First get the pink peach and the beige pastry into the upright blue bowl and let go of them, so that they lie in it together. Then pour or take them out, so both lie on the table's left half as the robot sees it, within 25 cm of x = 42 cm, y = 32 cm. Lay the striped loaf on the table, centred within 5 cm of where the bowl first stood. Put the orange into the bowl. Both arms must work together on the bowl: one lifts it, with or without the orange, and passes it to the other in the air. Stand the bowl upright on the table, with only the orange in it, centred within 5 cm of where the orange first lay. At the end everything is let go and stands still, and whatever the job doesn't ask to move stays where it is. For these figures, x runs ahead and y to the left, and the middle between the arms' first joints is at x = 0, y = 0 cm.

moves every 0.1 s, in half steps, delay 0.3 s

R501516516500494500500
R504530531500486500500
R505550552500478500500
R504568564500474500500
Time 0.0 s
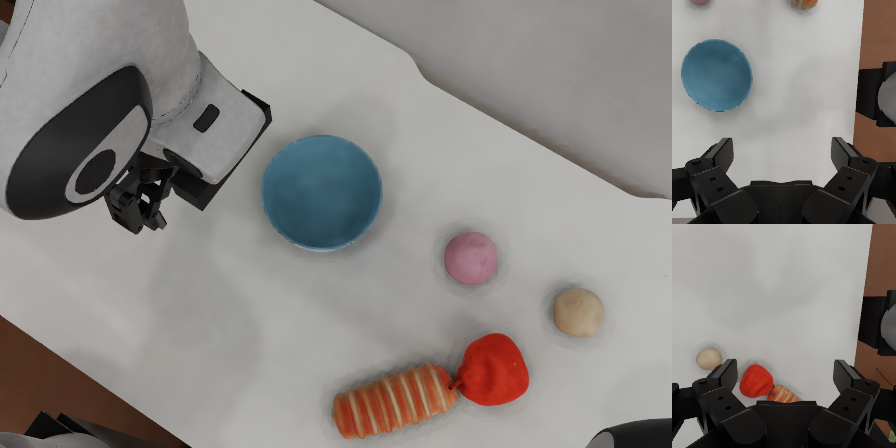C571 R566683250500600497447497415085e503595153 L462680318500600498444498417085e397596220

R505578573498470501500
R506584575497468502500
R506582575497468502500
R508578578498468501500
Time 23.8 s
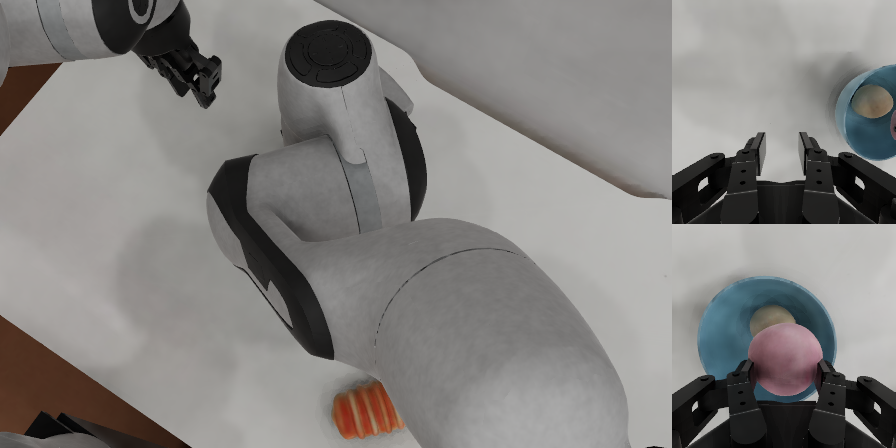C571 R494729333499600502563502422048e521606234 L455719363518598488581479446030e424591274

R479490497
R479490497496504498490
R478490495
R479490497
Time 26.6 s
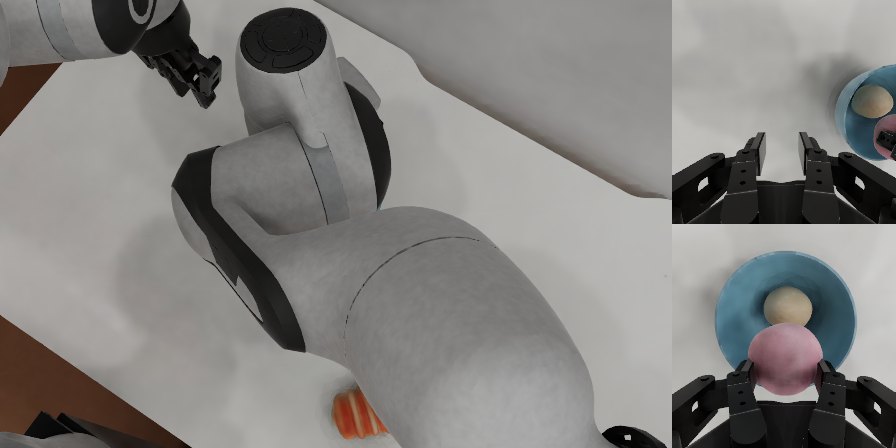C571 R486728334501600499560499420048e519608235 L455719363518598488581479446030e424591274

hold
R499520503
R499540503
R499562503
R497578507
R498580511
R497576514
R498560516
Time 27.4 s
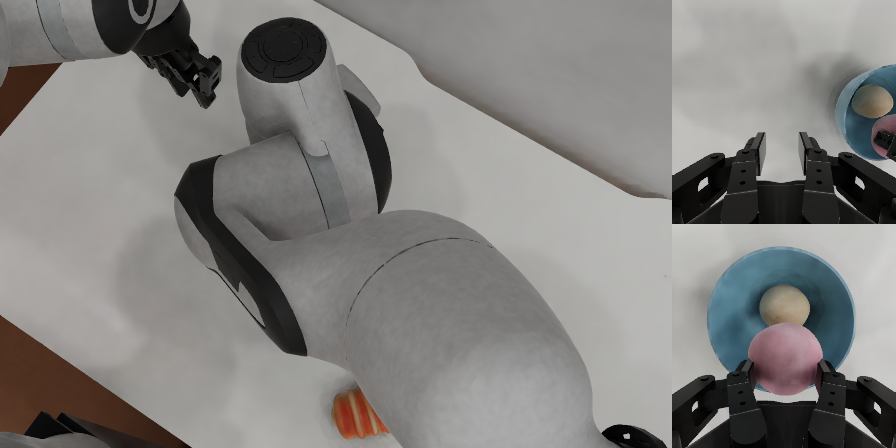C571 R487730333501600499561499420048e519608236 L455719363518598488581479446030e424591274

R497546517
R495530518503506501525
R495520518503506501525
R497518517503504501525
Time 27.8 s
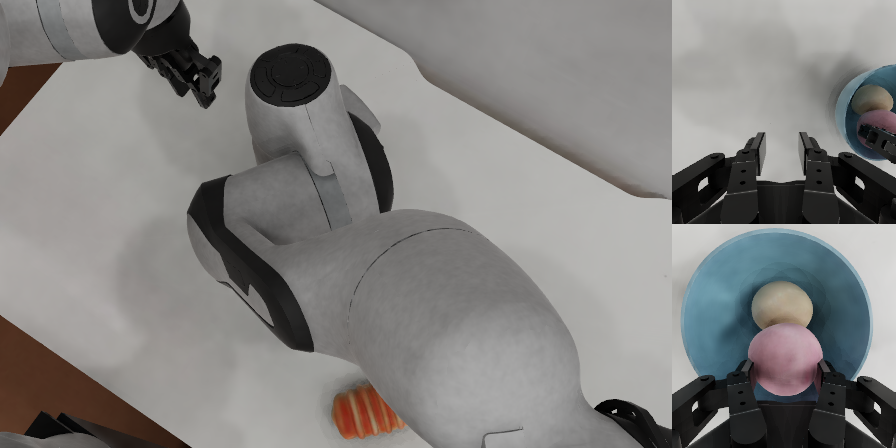C571 R487740332500600498561499421048e519611240 L455719363518598488581479446030e424591274

R497518517503504501519
R497518517503504501510
R497516517
R498486511
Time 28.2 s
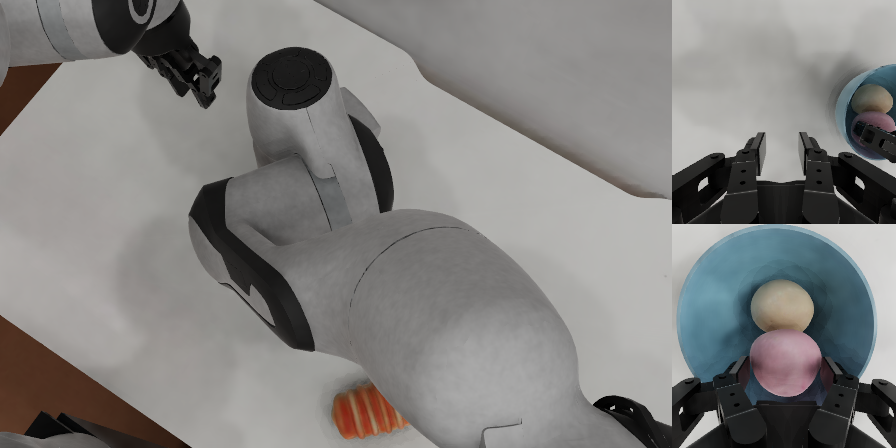C571 R487740332500600499561499421063e519612240 L455719363518598488581479446030e424591274

R498452508500504500500
R498436504
R508424476499508498500
R519422442497512499500
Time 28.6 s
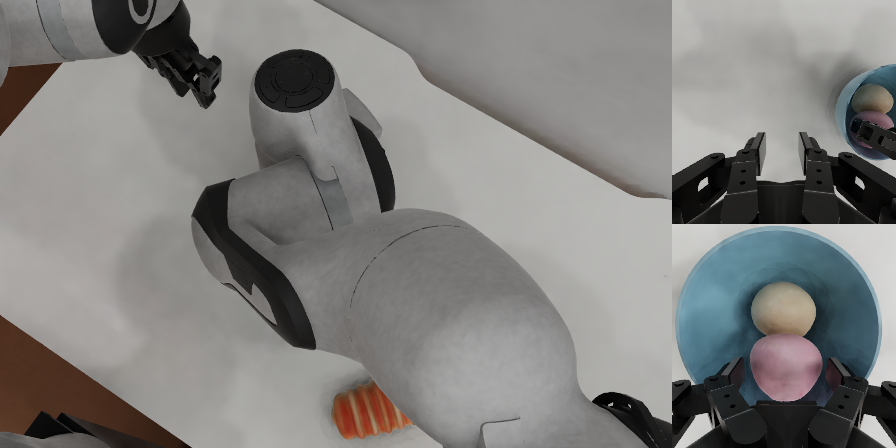C571 R487741333500600500560500420073e519612240 L455719363518598488581479446030e424591274

R518436433496512501500
R529454409494514502500
R536470398494514502500
R540482385494516502500
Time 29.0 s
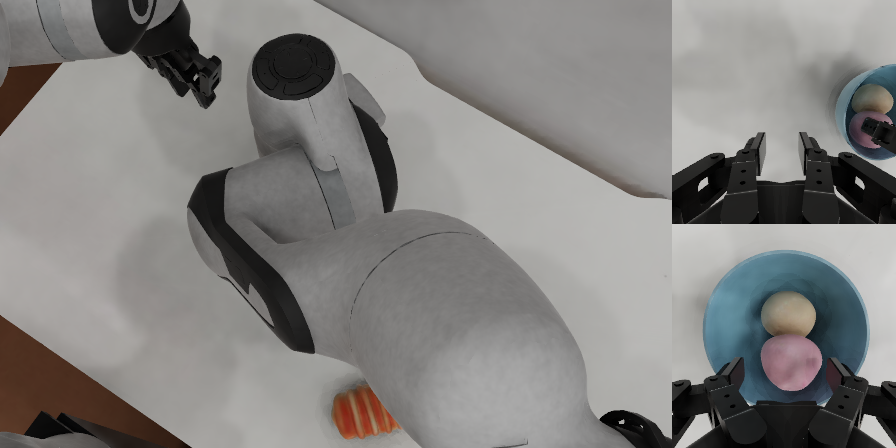C571 R488735335500600502558502419073e519610238 L455719363518598488581479446030e424591274

R542486382497516502500
R540486383499516503500
R540484383499516503500
R540482383499518503506
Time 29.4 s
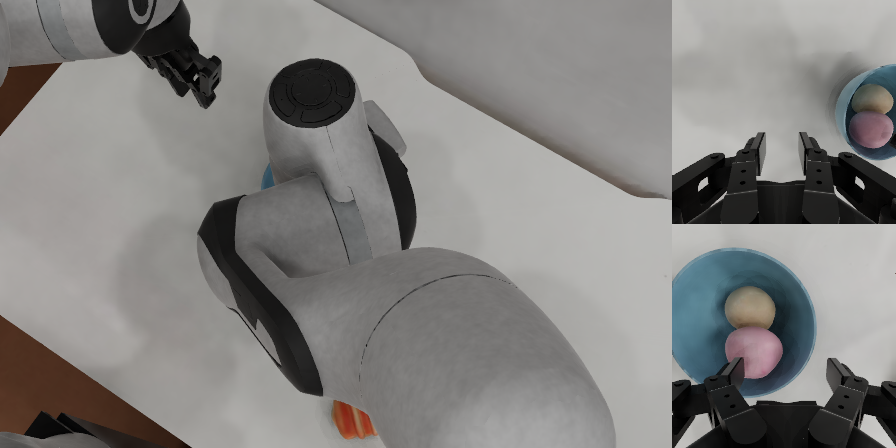C571 R493731323501600500553500415073e520603229 L455719363518598488581479446030e424591274

R540482385501518502506
R540482385501518502506 L518506488
R540484385501516502500 L537514476
R541486387501516502500 L559522462
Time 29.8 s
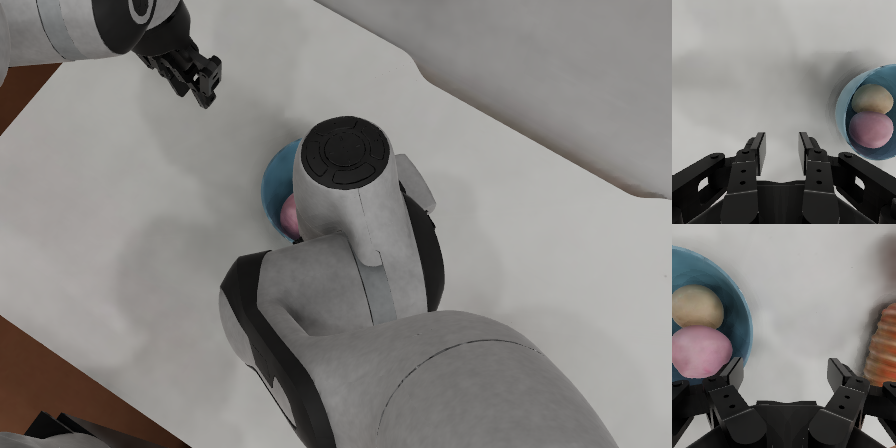C571 R499732309501600499546499411077e521597220 L455719363518598488581479446030e424591274

R539486391501516502500 L569528452
R531486415503512501500 L559524462
R527486425503510501500 L554522465502494499500
R523486432504508502500 L545518470502492499500
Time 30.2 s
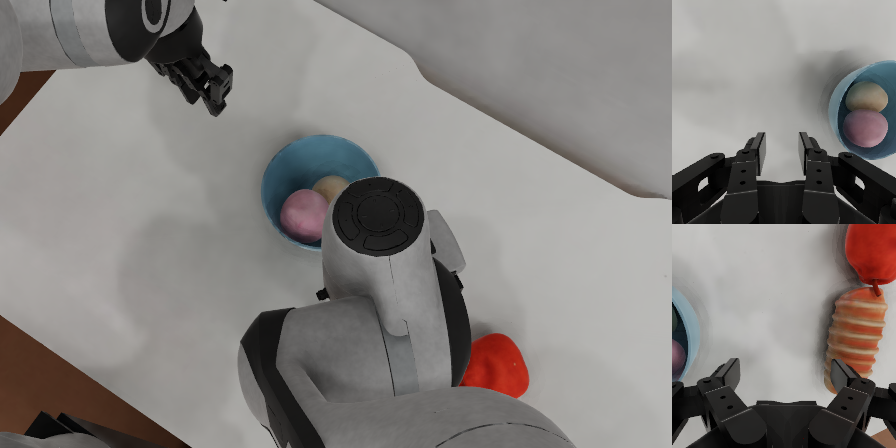C571 R505732296500600499539498408080e520593210 L460721360517598487580479444030e425591274

R522488438502508503500 L542516473503492498500
R520490444501506502500 L538516475503492498500
R516490456 L528512481503492498500
R514492462 L523510485502492499500
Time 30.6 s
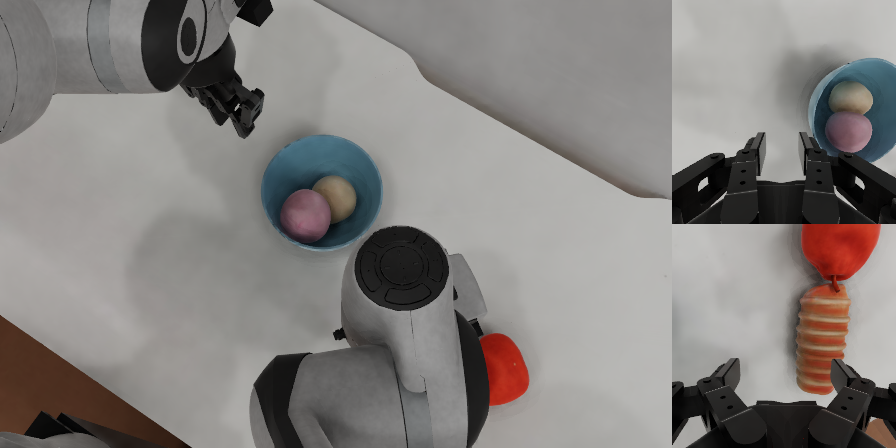C571 R509731287501600499534499406080e520590202 L467724355517598486580478443030e427591274

R511492466502502503500 L520508487502492499500
R512494468 L523508487502492499500
R514494467 L525510486503492498500
R514494467501500502500 L525510486503492498500
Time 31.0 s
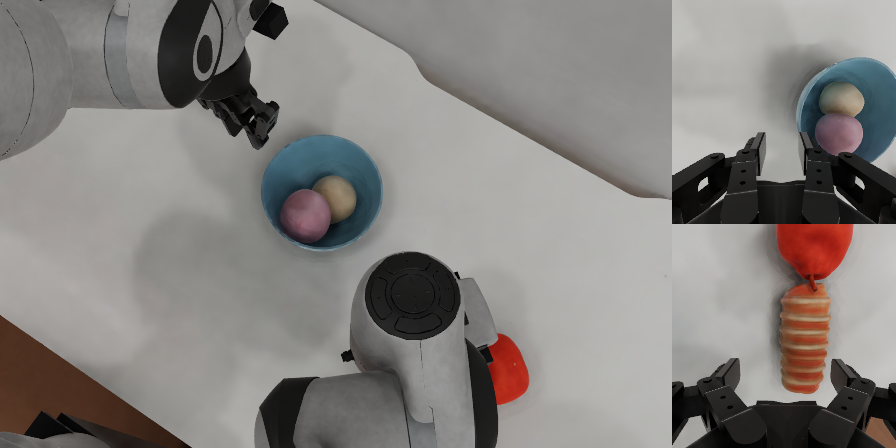C571 R510731282501600499531499405080e519589198 L471725352517598486580478444030e428591273

R515494468 L523510485502492499500
R513492472 L520508487503492501500
R509492477 L516506492503492501500
R508492483 L511504495504492499500
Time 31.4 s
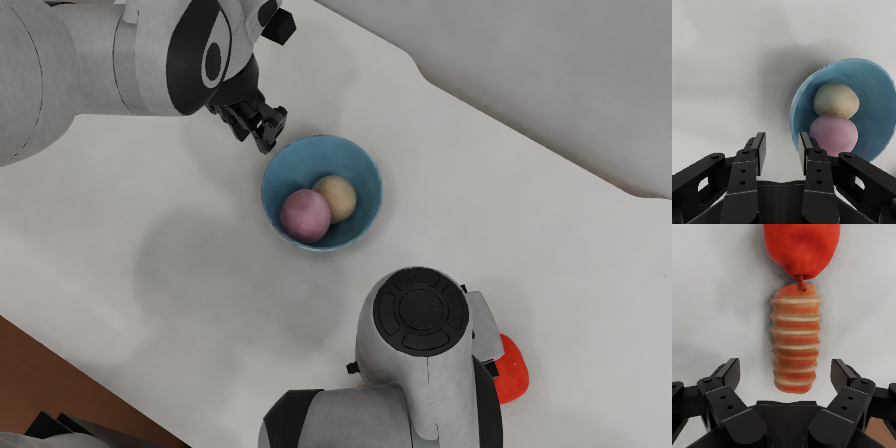C571 R512731279501600499530499405080e519589196 L473726351517598486580478444030e428591273

R506494484 L507504496503494498500
R506494487 L505504497502494499500
R506496487 L507504496502494499500
R505496489 L505502497502494499500
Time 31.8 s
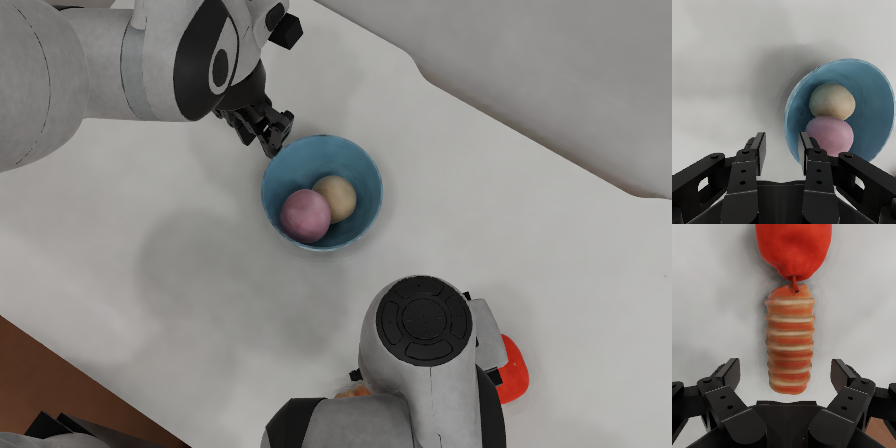C571 R512731278501600499529499404080e518588194 L474726350517598486580478444030e429591273

R503496491 L505502497
R501498494
hold
L498498501
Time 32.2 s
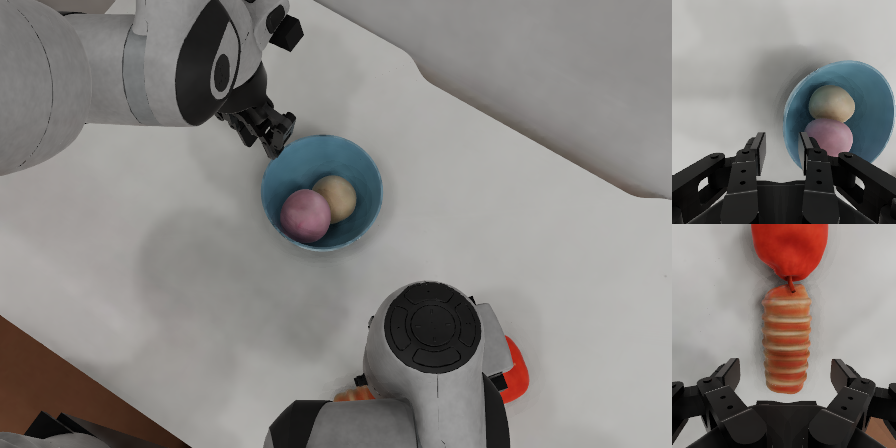C571 R513730276500600499530499405080e518588192 L475727350518598487581478445030e429591273

L497496502
R497502502 L498496501
R497502502
R497502502
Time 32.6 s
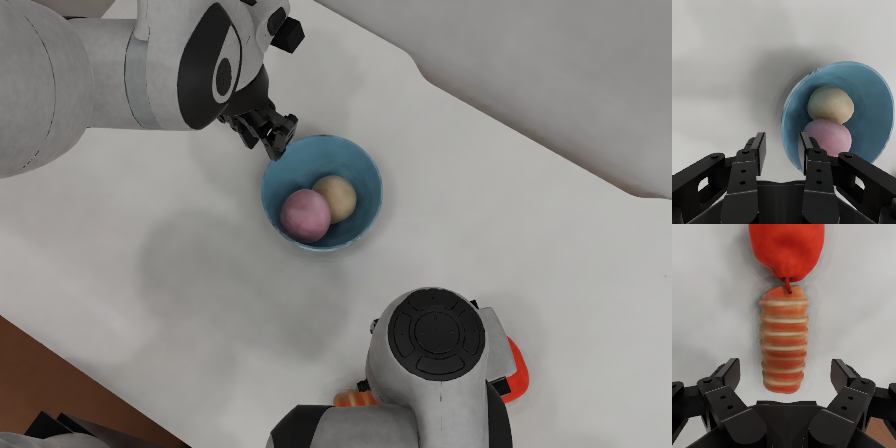C571 R513730276500600500530500405080e518588191 L475727349518598488581478446030e429591273

R497502502
hold
hold
hold
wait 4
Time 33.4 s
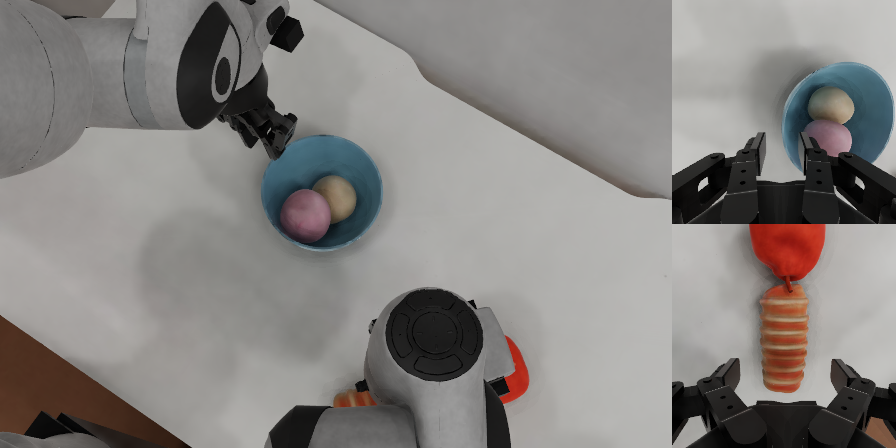C571 R513730275500600500531500405080e518588191 L475727349518598488582478446030e429591273

hold
L504518495
L510536493
L513554491
L516568495
L514572496
L513570498
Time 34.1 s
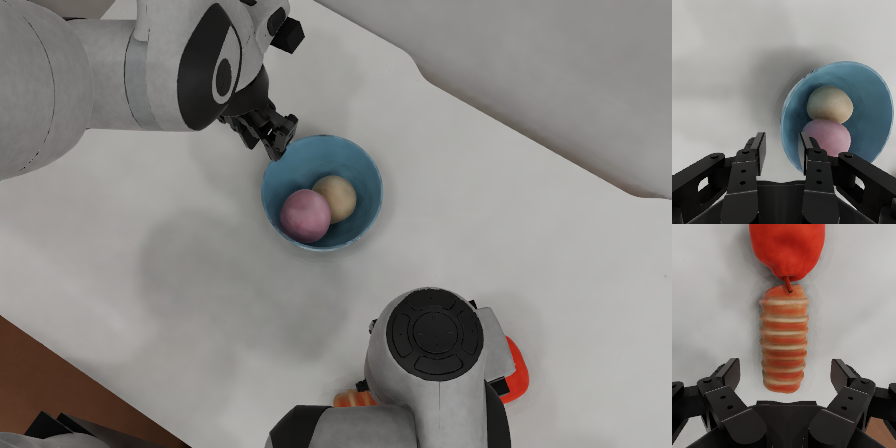C571 R513730275500600500530500405080e518588191 L476728349518598488582478447030e429592274

L513560501
L513552501
L511542502
L512534504
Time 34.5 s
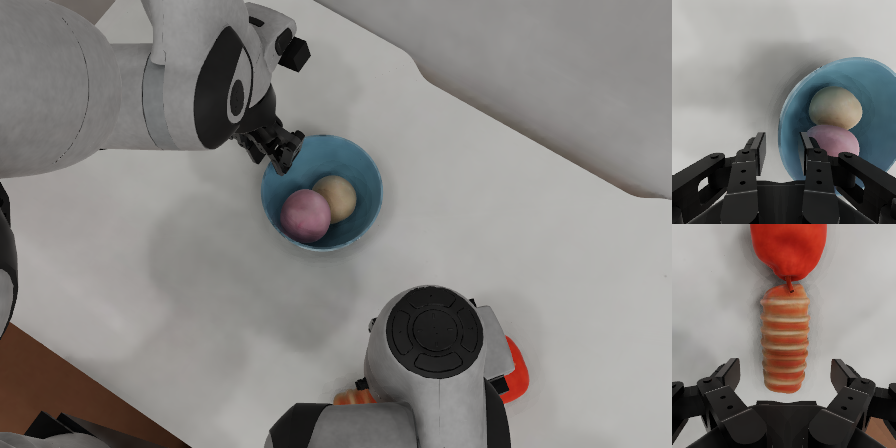C571 R513730276500600500530500405080e518588192 L477735347518598487582478448030e432593278

L511526505502504499470
L509520506502504499470
L509518506503504498473
L510516508503504498482
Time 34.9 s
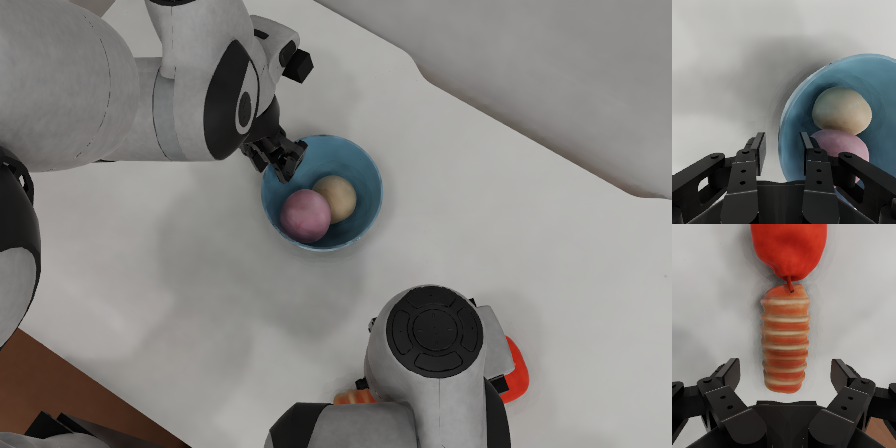C571 R513730276500600500530500405080e518588192 L478740347517598487582478448028e434595281

L509516506502504499491
L505516504500502500495
L505516504500502500495
L505516504500502500495
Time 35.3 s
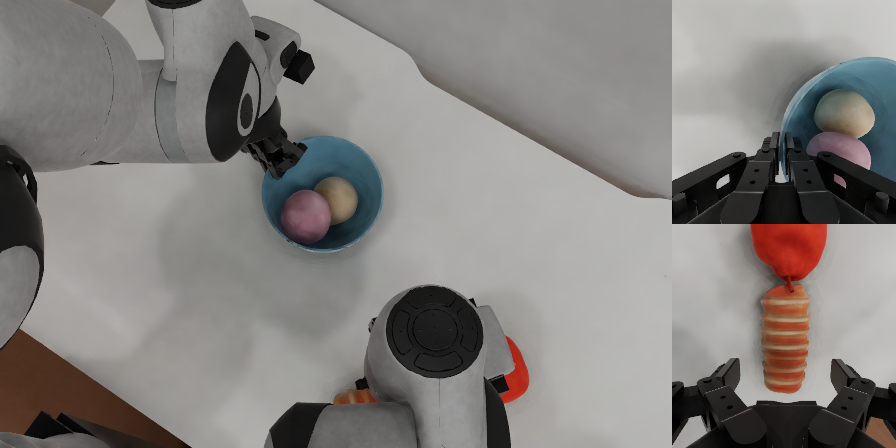C571 R513730276500600500530500405080e518588192 L478740347518598488582478447005e434595281

L503516505
L502516503
L502516503
L502516503
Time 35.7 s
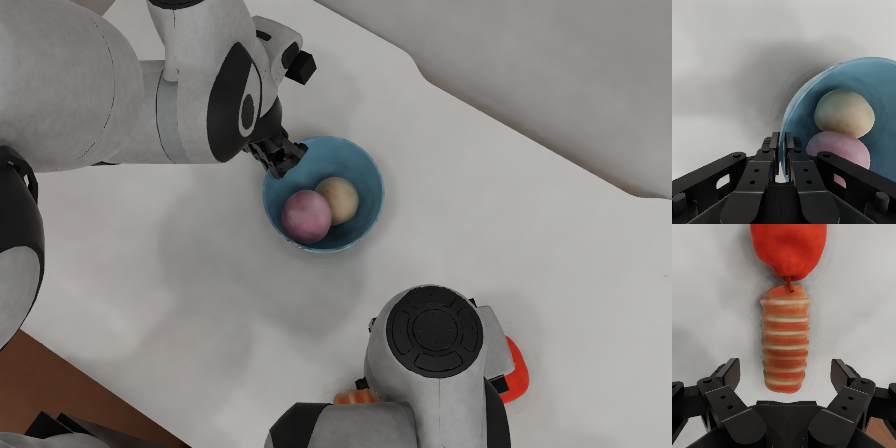C571 R513730276500600500530500405080e518588192 L478740347518598488581478446005e434595281

L494486509
L484456515
L460448531503500505495
L435440543504500509495
L438448533501498509495
L431450533502496511495
L425454535503496512495
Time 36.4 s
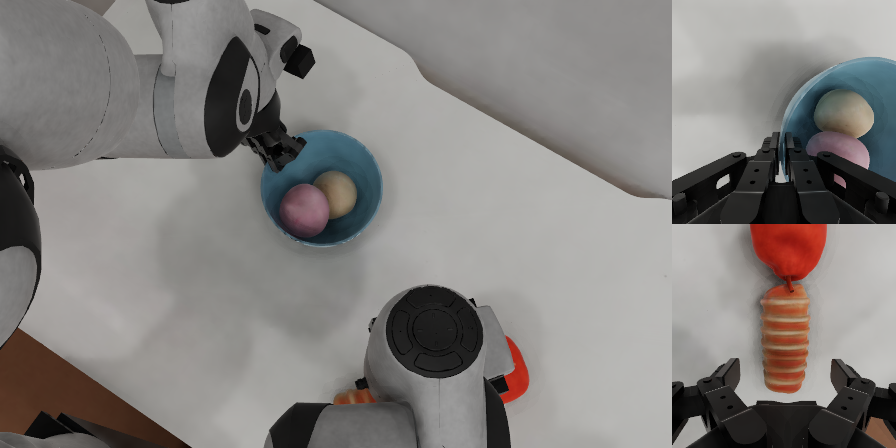C571 R513730276500600500530500405080e518588192 L477738350517598490581480445005e433595280

L418456539504496517495
L411456544505496518495
L408454546507496522495
L406454547510496522495
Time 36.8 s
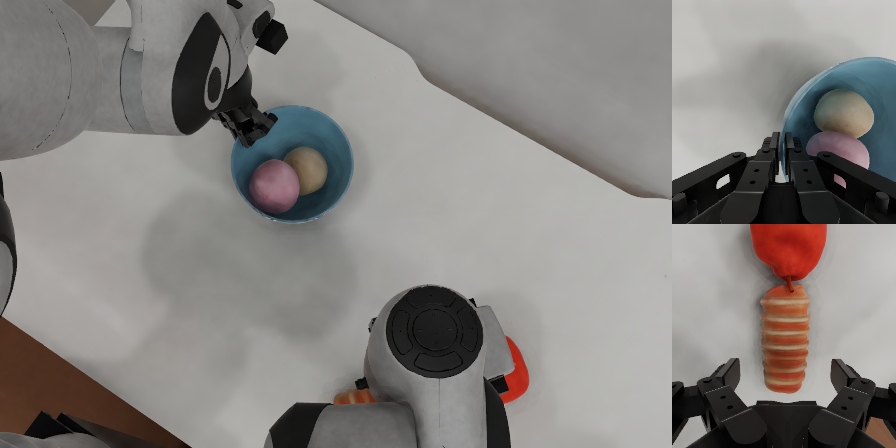C571 R513730276500600500530500405080e518588192 L468734356513599494582486444005e430594279

L405454545512496526495
L405456545515496531495
L406458547519494536495
L408462549524494540495
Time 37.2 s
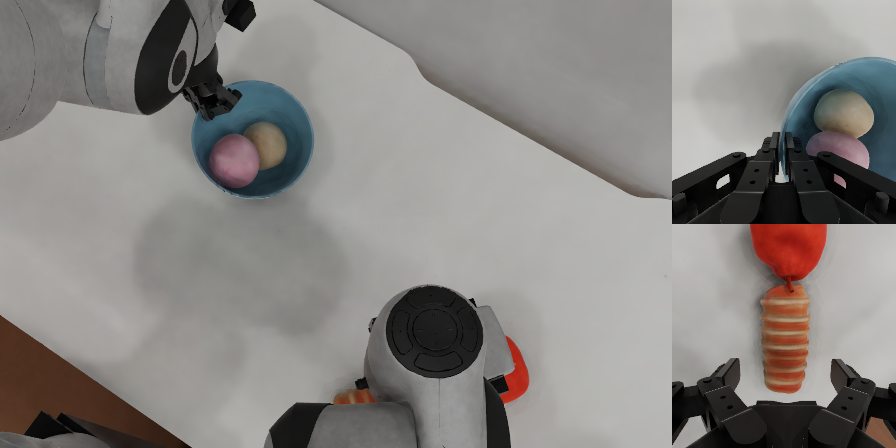C571 R513730276500600500530500405080e518588192 L455731364503600499582497443005e428593279

L413464550529494543495
L419466548531494544495
L430468543534494545495
L438470541534494545495
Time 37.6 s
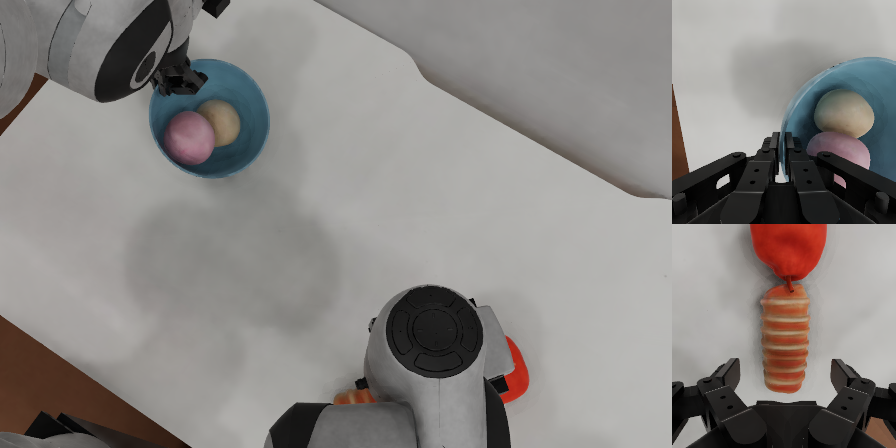C571 R513730276500600500530500405080e518588192 L442728371485598509580517443005e426593278

L448470534535494546495
L453470531533492547495
L463470527535492549495
L468468528537492550495
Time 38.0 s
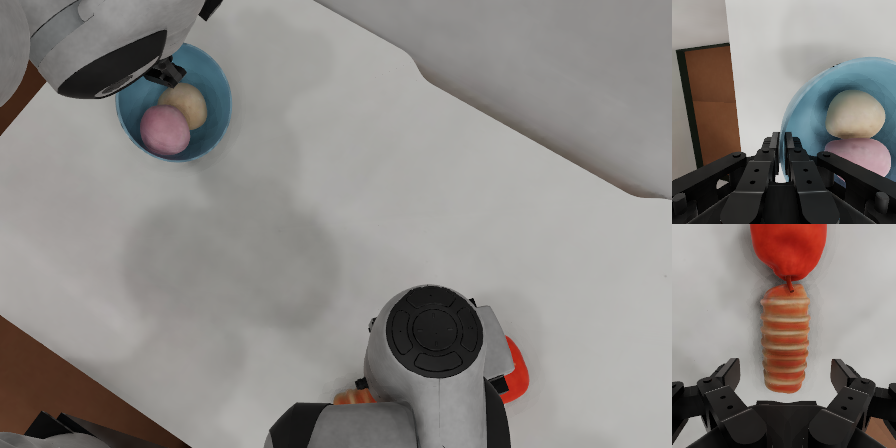C571 R513730276500600500530500405080e518588192 L433725377464590524573543447005e426593279

L476468525540494550495
L480468525540494550495
L485468522540494550495
L489470519540496550495
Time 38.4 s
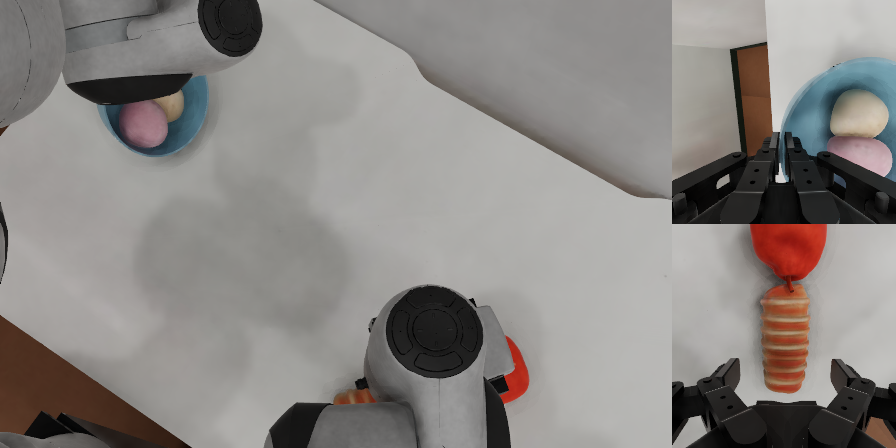C571 R513730276500600500530500405080e518588192 L429723378445576536561565455005e430594280

L494470516540496550495
L500468514542498549495
L503466515543498551495
L507464514543498551495
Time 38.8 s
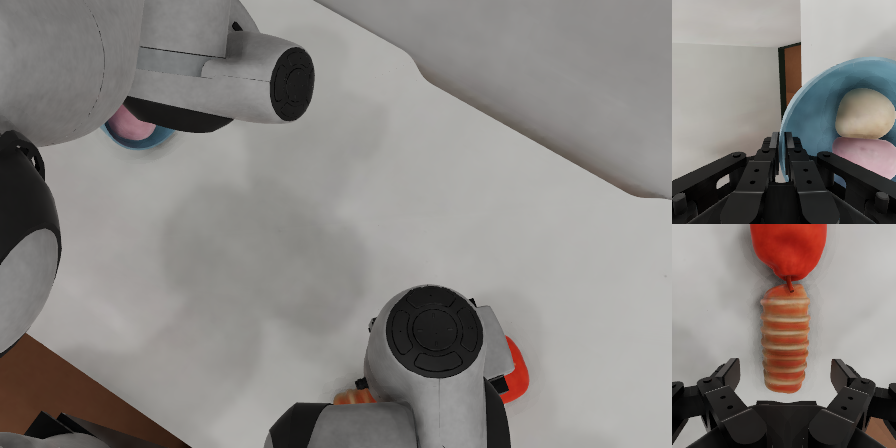C571 R513730276500600500530500405080e518588192 L429721378430554546543584467005e436596282

L505458518545500550495
L504454521545500550495
L499448524542502546495
L497446528539502541495
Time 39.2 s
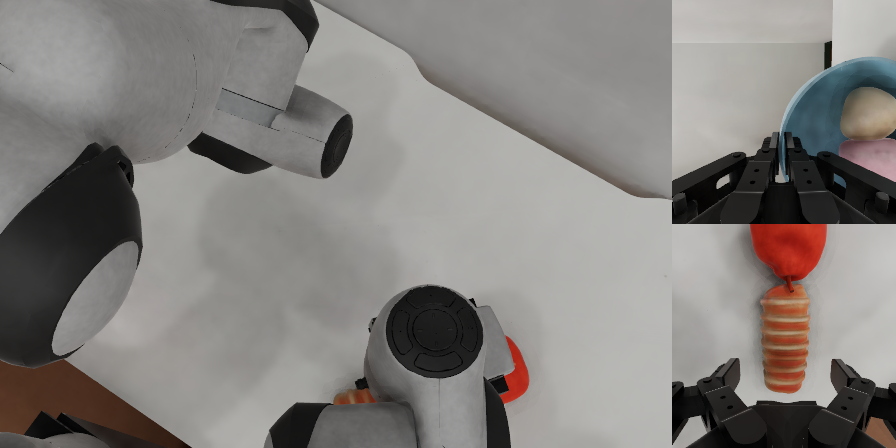C571 R513730276500600500530500405080e518588192 L430719376419529552521596480005e446601286

L497452528531502530495
L499458527525502517495
L500460526521502510495
L499460524519502507495
